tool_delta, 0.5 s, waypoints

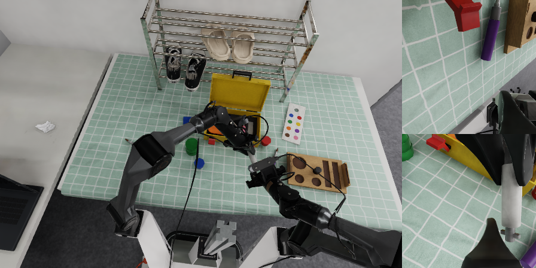R 229 779 313, -17 64 75, 91 -19 36, 41. L 207 774 373, 64 72 -27, 70 -69 -18, 20. Camera 910, 2 87 50, 100 -3 0

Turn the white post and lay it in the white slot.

R500500500500500500499 L493499512497496500480
